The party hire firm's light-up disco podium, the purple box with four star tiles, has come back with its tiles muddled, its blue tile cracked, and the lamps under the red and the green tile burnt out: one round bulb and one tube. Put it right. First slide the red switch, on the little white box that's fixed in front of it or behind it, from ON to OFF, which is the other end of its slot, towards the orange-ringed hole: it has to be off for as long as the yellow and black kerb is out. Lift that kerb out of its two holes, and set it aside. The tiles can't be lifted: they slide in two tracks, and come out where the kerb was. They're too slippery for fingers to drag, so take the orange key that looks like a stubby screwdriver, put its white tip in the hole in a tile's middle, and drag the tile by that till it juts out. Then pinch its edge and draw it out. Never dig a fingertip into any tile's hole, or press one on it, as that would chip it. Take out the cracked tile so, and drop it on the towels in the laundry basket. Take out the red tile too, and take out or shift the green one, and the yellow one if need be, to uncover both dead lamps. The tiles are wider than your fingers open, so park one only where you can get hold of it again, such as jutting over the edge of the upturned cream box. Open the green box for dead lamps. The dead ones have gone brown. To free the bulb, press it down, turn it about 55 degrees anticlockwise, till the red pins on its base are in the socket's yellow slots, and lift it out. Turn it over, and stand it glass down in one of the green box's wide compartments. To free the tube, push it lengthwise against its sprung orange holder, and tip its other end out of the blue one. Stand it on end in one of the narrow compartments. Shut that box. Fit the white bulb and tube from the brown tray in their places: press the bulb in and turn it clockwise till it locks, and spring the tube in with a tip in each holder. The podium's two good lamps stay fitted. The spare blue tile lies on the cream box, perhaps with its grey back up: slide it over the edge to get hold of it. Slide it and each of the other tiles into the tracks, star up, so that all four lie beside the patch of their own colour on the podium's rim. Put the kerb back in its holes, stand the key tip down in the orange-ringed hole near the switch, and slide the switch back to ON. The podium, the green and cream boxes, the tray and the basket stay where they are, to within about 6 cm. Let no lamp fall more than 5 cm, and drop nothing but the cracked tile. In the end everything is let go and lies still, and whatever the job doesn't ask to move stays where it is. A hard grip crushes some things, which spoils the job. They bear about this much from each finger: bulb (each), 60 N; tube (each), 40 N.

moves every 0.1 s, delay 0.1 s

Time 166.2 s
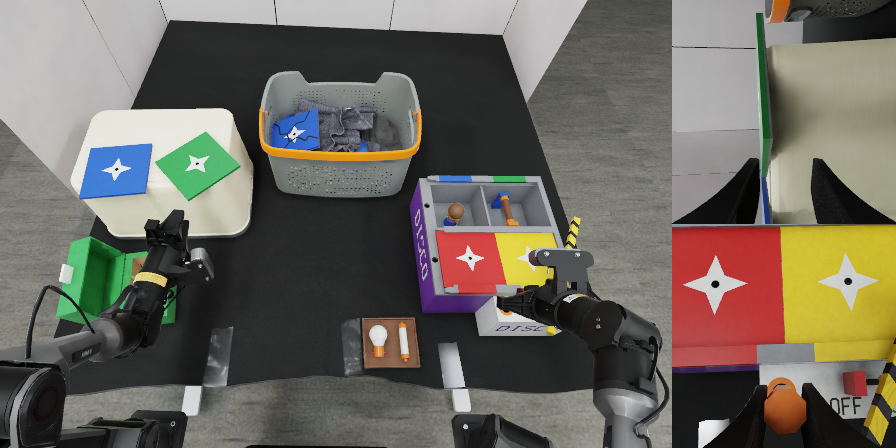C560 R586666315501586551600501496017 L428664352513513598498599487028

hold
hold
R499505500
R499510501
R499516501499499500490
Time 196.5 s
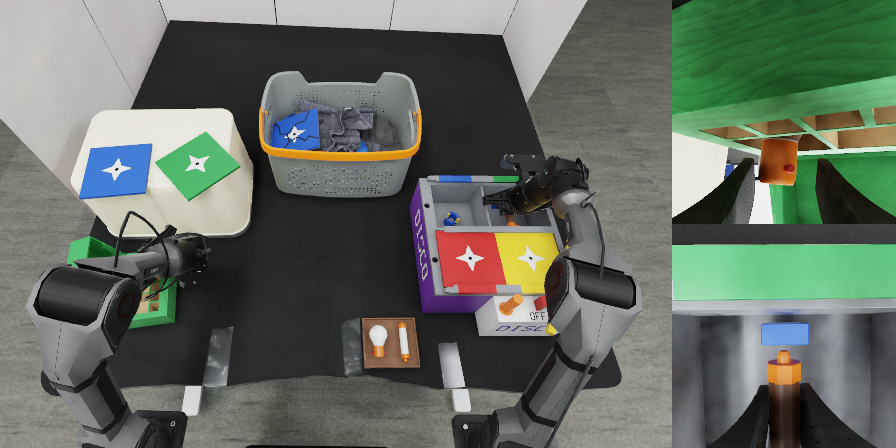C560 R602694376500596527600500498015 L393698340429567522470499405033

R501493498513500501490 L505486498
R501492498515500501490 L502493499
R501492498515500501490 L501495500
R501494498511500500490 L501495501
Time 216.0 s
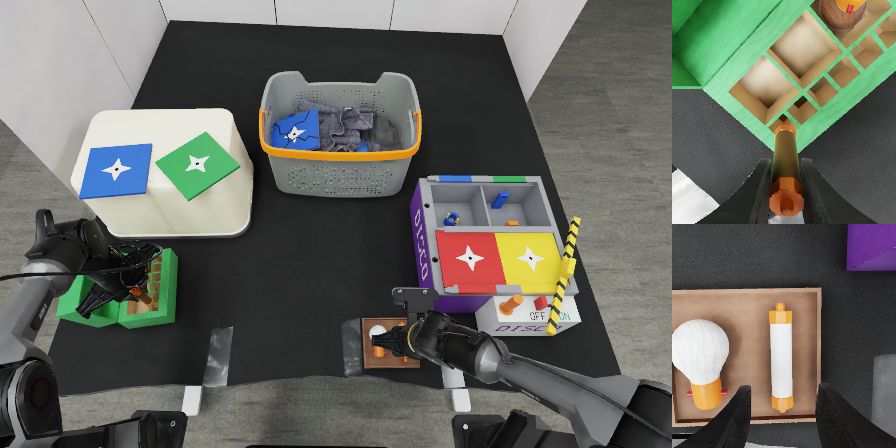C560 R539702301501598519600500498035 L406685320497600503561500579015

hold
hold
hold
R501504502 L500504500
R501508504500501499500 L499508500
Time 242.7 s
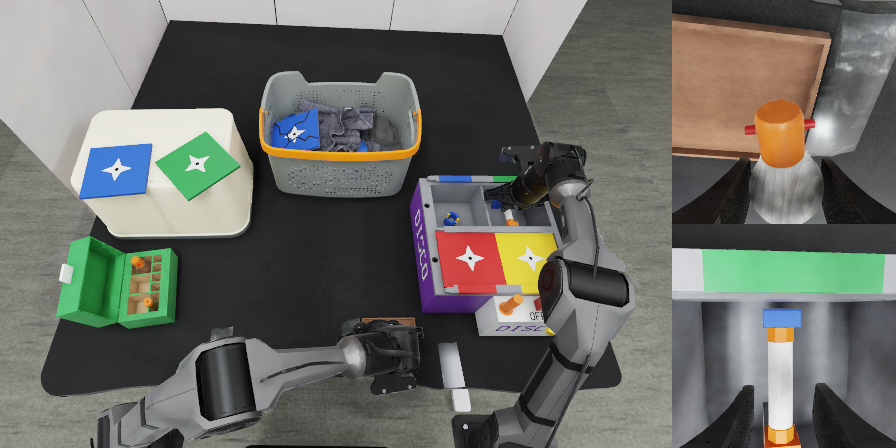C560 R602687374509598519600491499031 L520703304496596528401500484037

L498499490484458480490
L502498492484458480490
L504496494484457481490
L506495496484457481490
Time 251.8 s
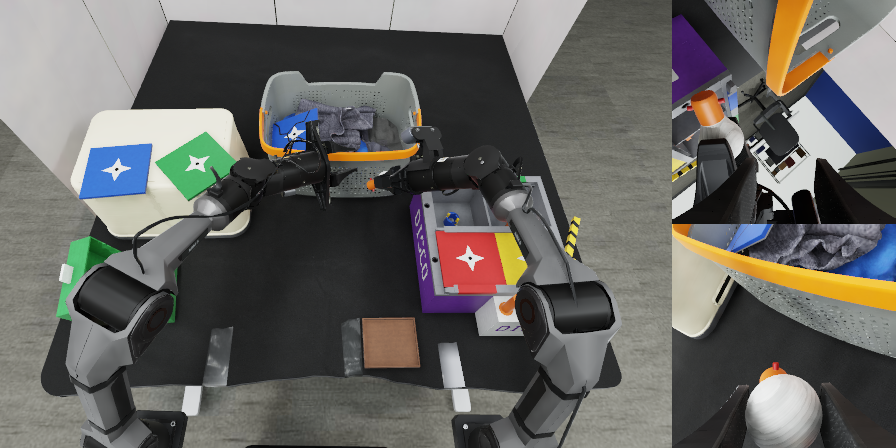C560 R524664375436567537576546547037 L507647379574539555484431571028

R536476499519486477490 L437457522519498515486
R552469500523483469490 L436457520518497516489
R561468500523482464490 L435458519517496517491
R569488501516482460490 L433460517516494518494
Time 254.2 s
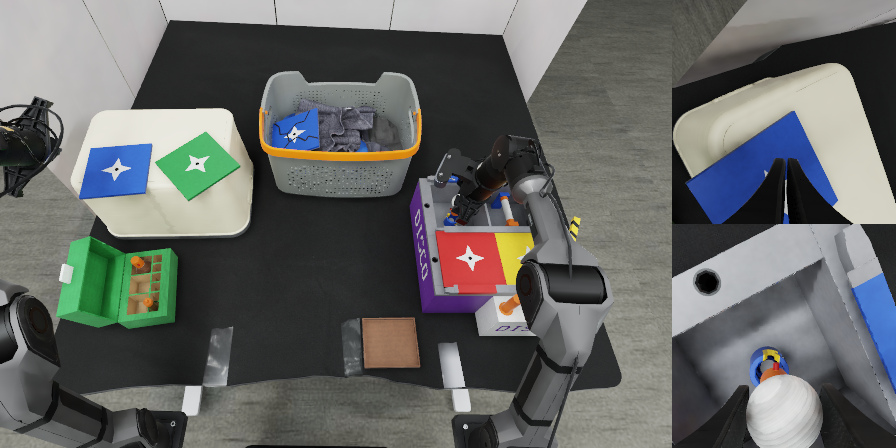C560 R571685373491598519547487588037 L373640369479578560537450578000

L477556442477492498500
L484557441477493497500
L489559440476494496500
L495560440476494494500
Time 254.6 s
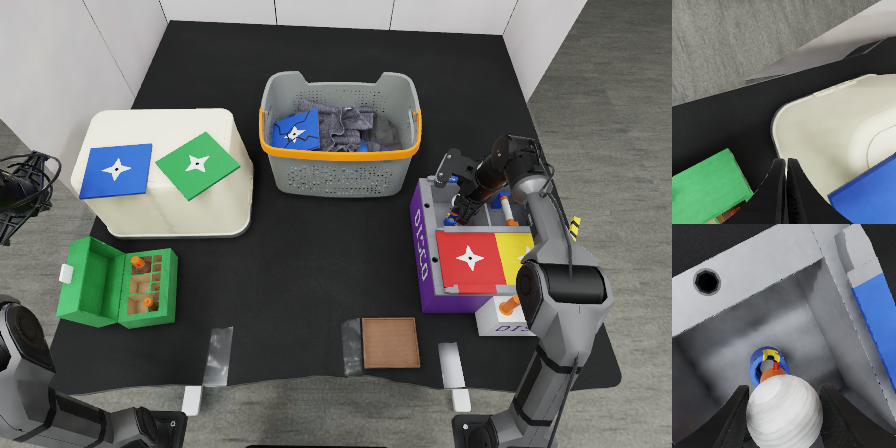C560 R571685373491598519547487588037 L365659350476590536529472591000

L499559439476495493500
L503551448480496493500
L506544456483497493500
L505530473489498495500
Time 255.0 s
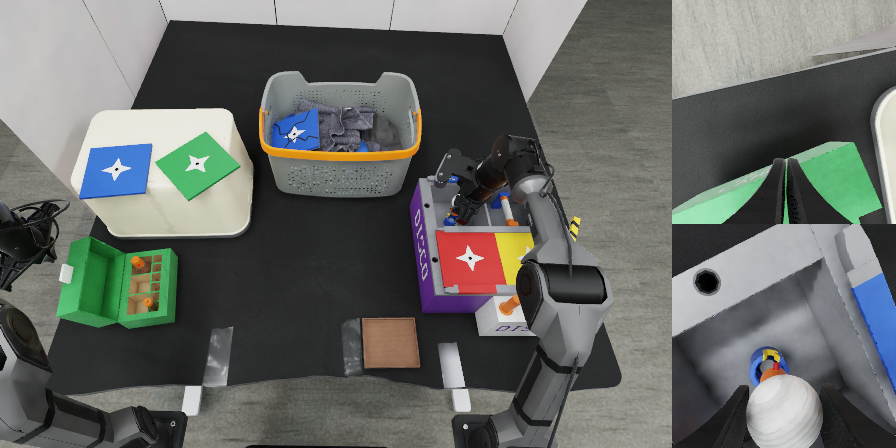C560 R571685373491598519547487588037 L364676332480597512524493597000

L504519484493499496500
L502510492496499498500
L501507494497499498500
L501507495
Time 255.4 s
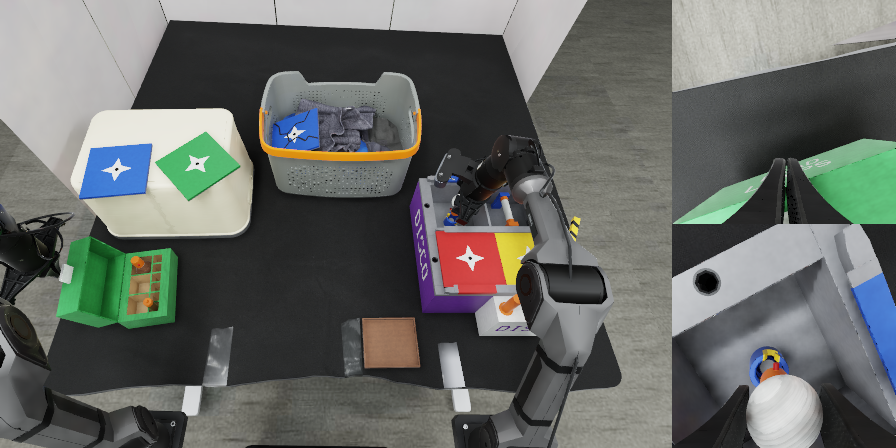C560 R571685373491598519547487588037 L364680328482598506523498597000

L501507495
L501507496
L501505496
L501504497
L501502498
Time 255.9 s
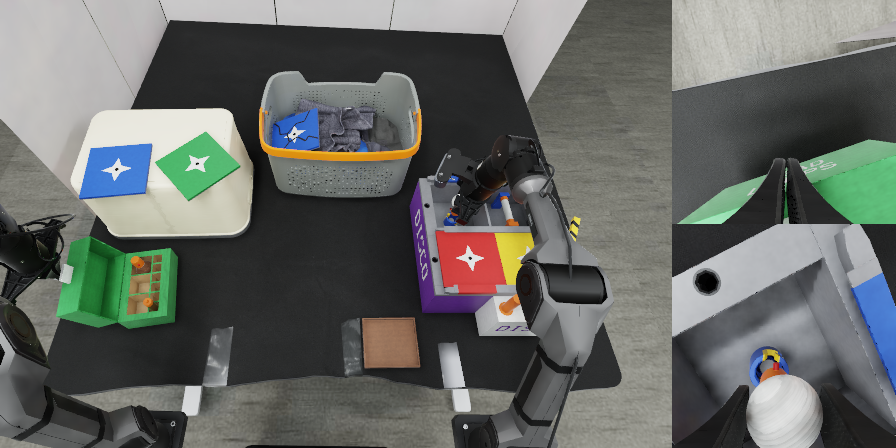C560 R571685373491598519547487588037 L364682327483598504523500597000

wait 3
R499503499500501499490 L499505500
R499507499 L498510500
R498510498500502498490 L496520500
R498512498500503498490 L494529501
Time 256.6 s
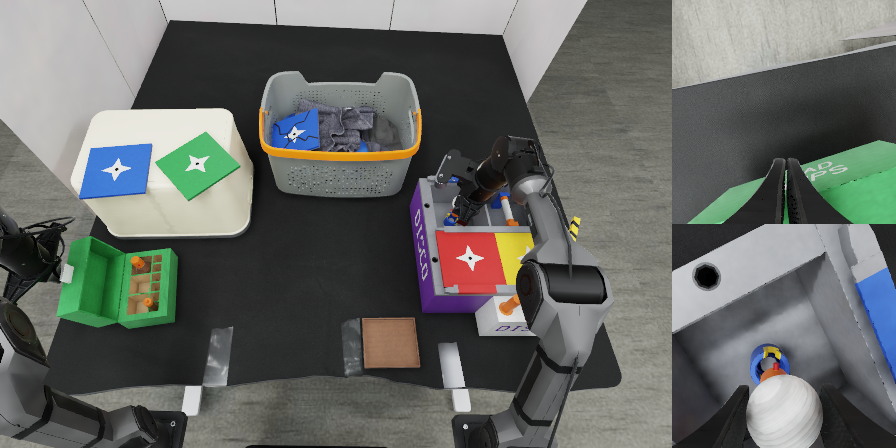C560 R571686373492598518547488588037 L364684326484599502522501598000

R498508500 L495526503
R497504500 L496520503
R497501501 L499508504
R497501500 L502500505
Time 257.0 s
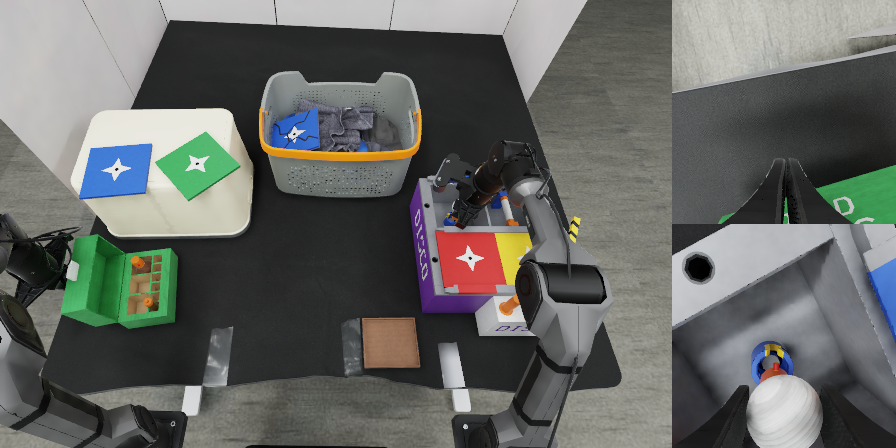C560 R572688372494598518548487587037 L363691325484599502521502598000

R496501500 L509490505501502503500
R496501500 L515482506501501504500
R497500500 L523476507500501505500
L528473508500501506500
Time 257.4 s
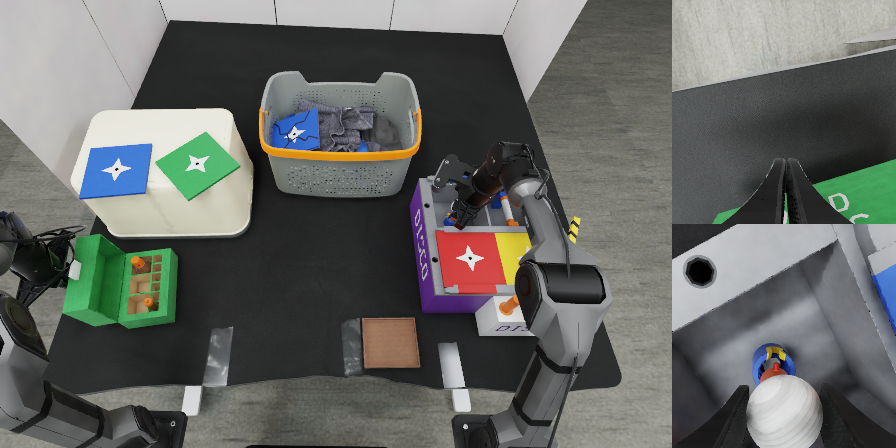C560 R571689372494598518549487587037 L365689326481598502521502598000

L532475507500501506500
L534478507499501505500
L536482507499500505500
L537486507499500506500
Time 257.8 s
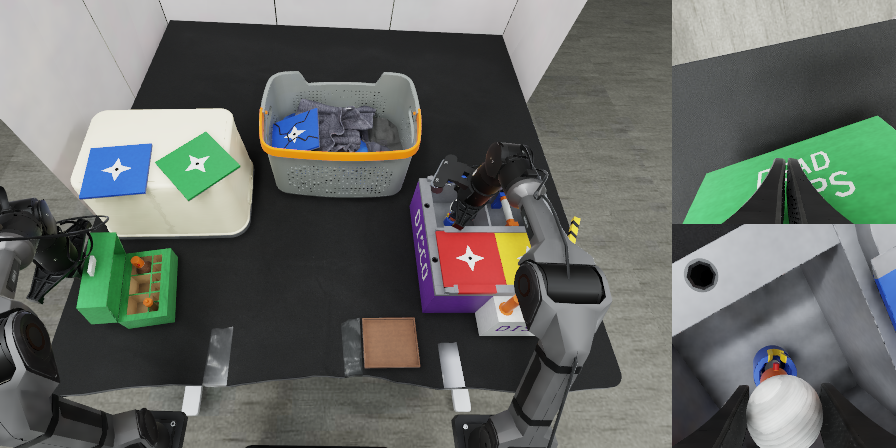C560 R571689372494598518549487586037 L375682328475597502522504597000

L538490507500500506500
L538494507500500506500
L538500507500500506500
L537504507500499506500
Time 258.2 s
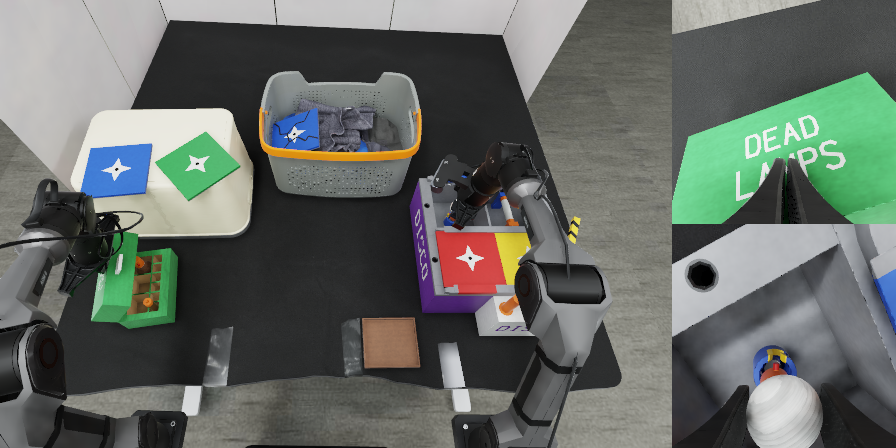C560 R571689372494598518549487586037 L388680330469595500522507597000

L535509507500499506500
L534512507500500506500
L532519507499500506500
L529523506499500506500
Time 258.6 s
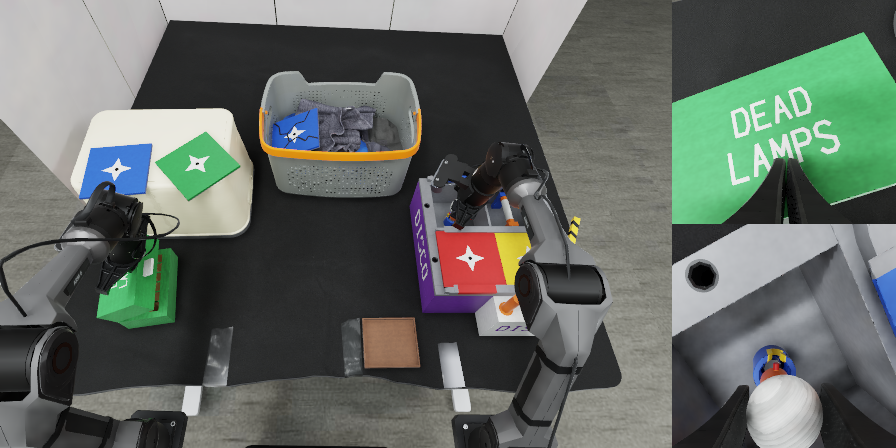C560 R571689372494598518549487586037 L399682332462592500521509597000

L519517505500500504500
L515515505501500504500
L514516506501501504500
L510512505
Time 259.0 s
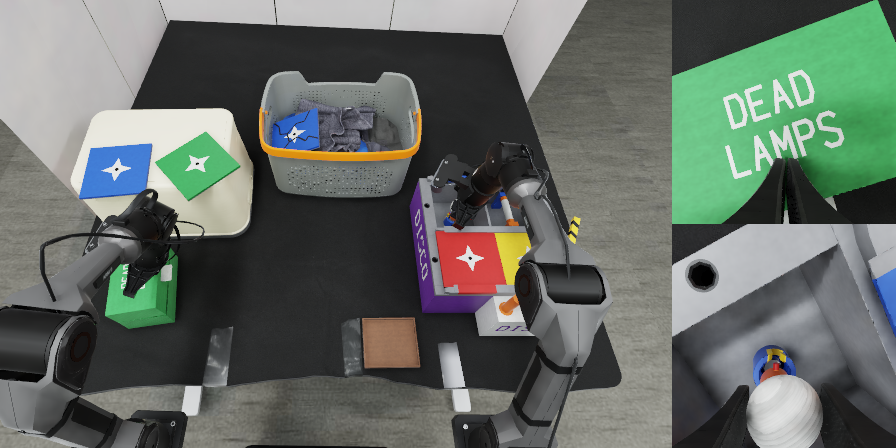C560 R571689372494598518549487586037 L405688332456590498520512597000

L507508504
L507508503
L506507502
L506507502
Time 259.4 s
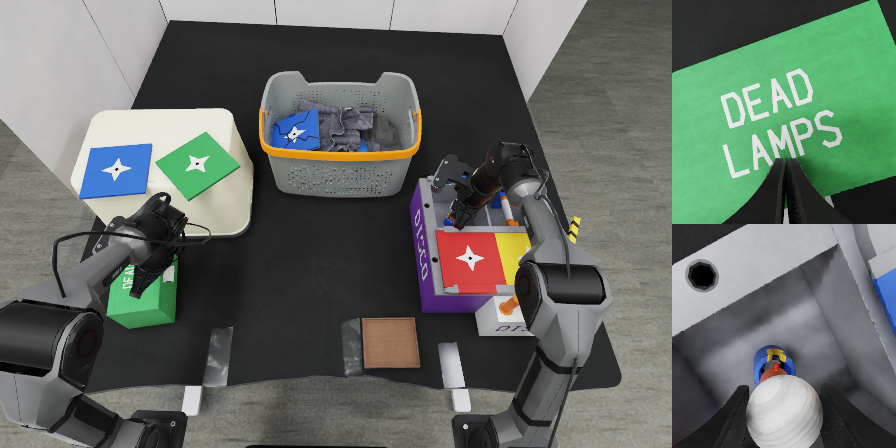C560 R571689372494598518549487586037 L406689332453588498519512597000

L507502502
L509497502
L508497502
L508494503
L507491502
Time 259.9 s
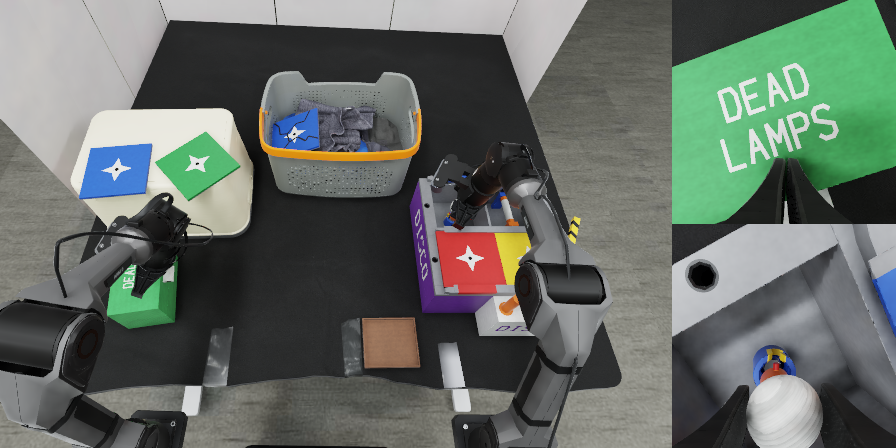C560 R571689372494598518549487586037 L407689333453588499520512597000

L506488502500500498500
L505486501
L505485501
L504485501
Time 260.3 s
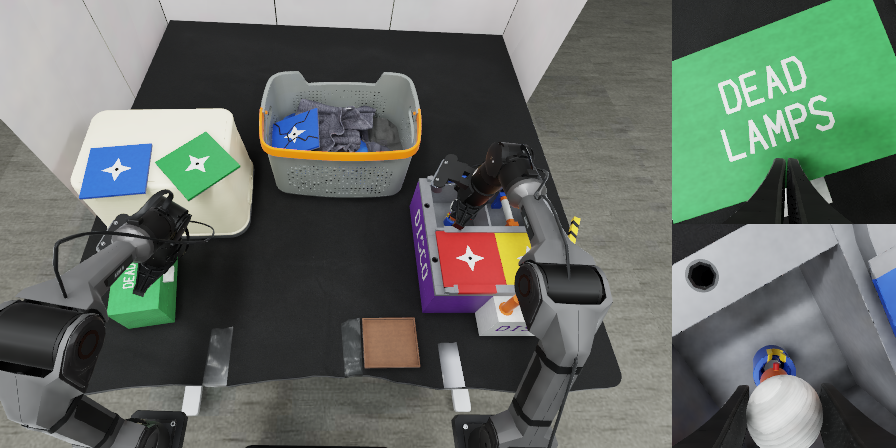C560 R571689372494598518549487586037 L408688333454589498520513597000

L504487501
L504488502
L503490502
L503491502
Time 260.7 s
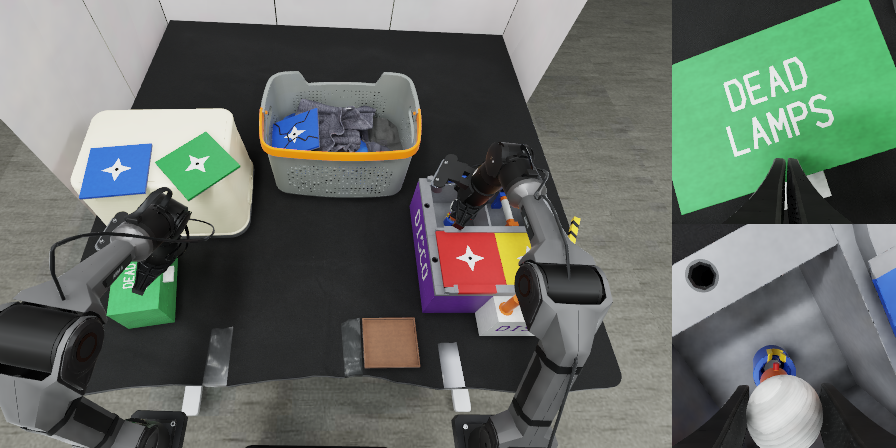C560 R571689372494598518549487586037 L409686333454589497520513597000

L503492502
L503492502
L503492502
L502494501
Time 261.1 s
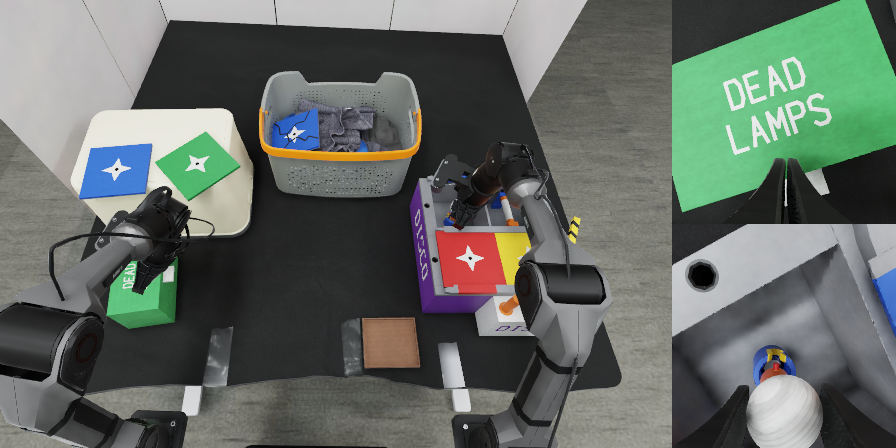C560 R571689372494598518549487586037 L409685333455589498520512597000

L501496500
hold
hold
hold
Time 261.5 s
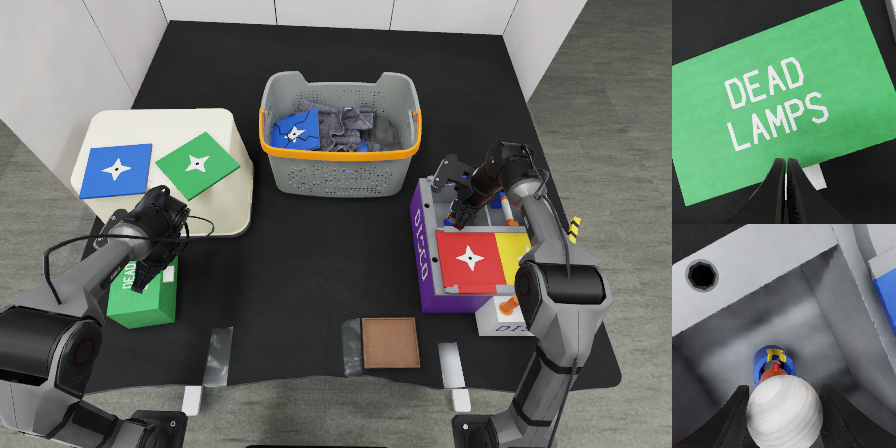C560 R571689372494598518549487586037 L409684333455589499520512597000

hold
R500500501 L502497496504501497536
R500500502 L505494492508503495536
R500501502 L515495492519507489523
R500502502500499501490 L525498495528510484505
R500506502500497501490 L534495506536511480500
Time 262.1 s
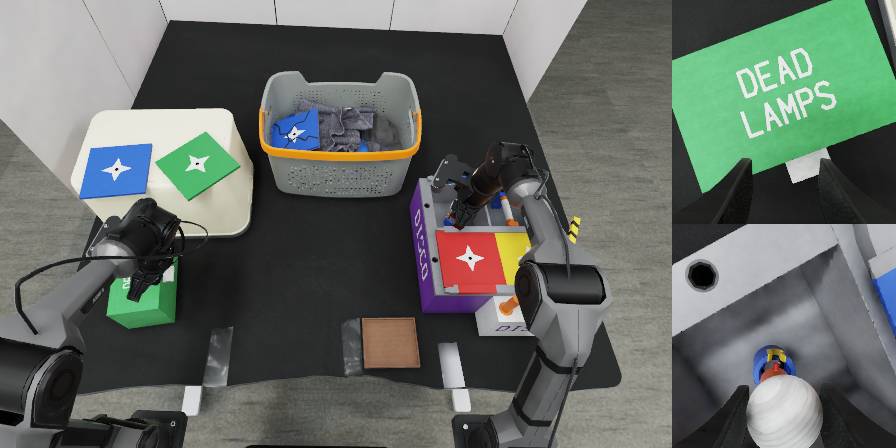C560 R571689372494598518549487586037 L412681330462592511525499597036

R501510502500495500490 L539490515540512478500
R501512502500494500490 L539480522542511479500
R500515501499494501490 L538472525543509480500
R499514500499500501490 L533463526544507480500
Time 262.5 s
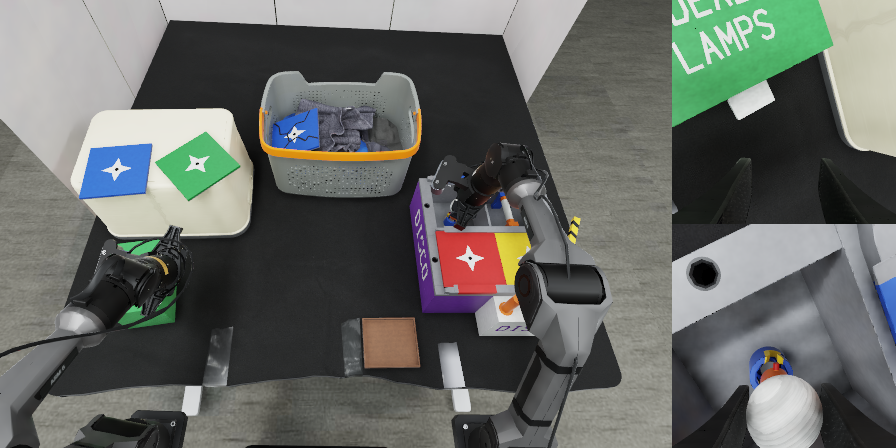C560 R571690373494598519544485589037 L424677333489584553529452583036

R499512500498507501490 L529457525545505480500
R500510500499511501490 L521453524545502481500
R501509501499513501490 L513452523544499482500
R501509500499506501490 L500461523541495486500
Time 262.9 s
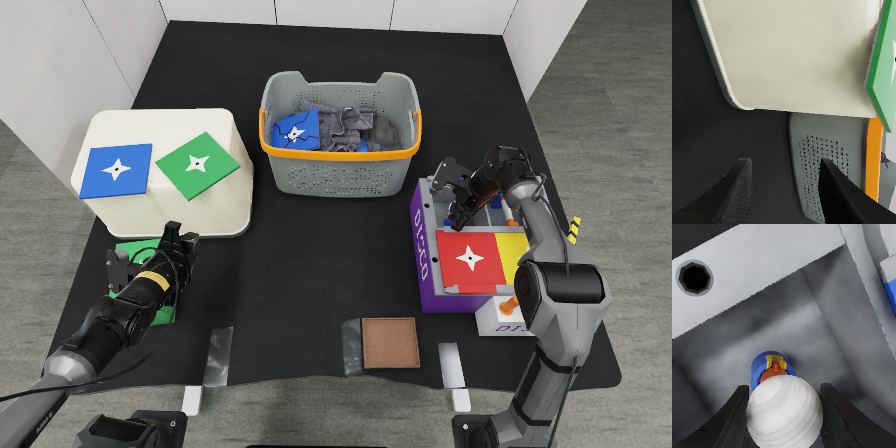C560 R571692373494598519550486586037 L434664340509551585517415549036

R502507500499499500490 L492470523537492488500
R502507500499495500490 L485486530530490493500
R502506500499495500490 L482496535524489496500
R501506500499497500490 L485506531515491499500
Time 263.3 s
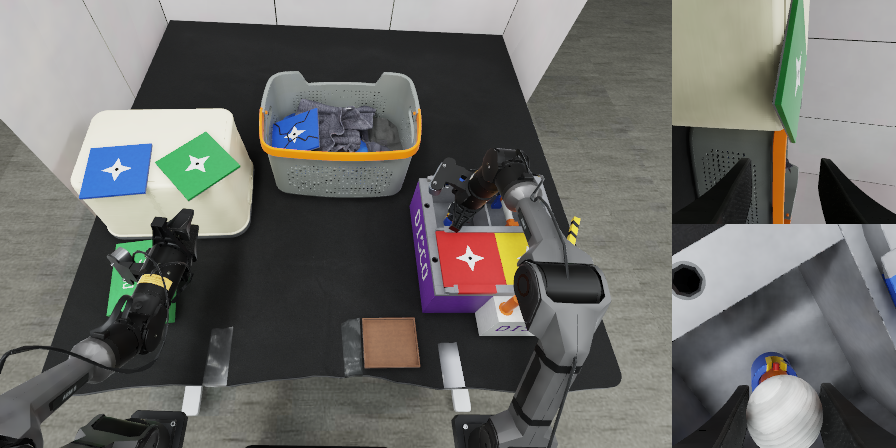C560 R571692373495598519550486585037 L433657349507516598500401516036

R501506500 L489510524509493501500
R501506500 L493505514506496501500
R501506500 L496501506504498501500
R501506500 L498497502503499501500
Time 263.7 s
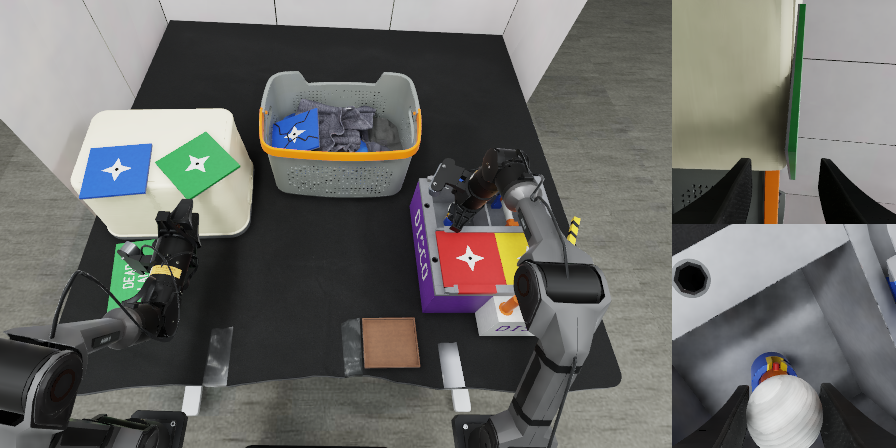C560 R571692373494598519549486586037 L430660357500508600499400508036

R501505500 L498496502
R501502501 L499497501
R500502500 L499497501
L499498501
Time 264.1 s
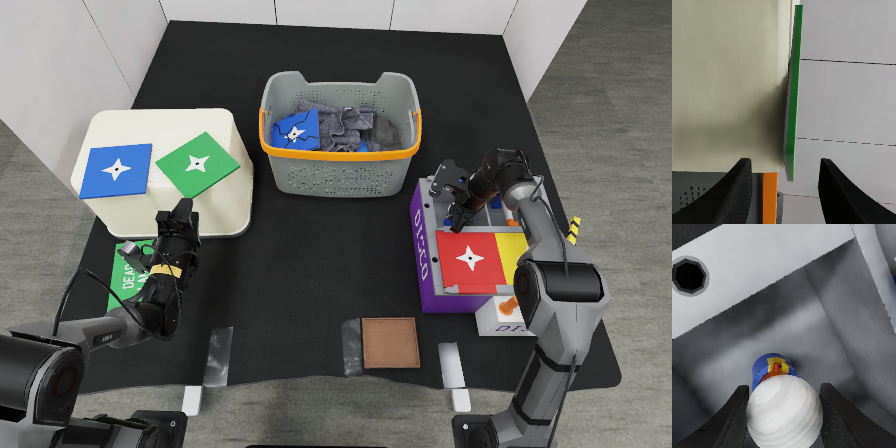C560 R571693373494598519549487586037 L430660357500507600499400507036

hold
hold
hold
hold
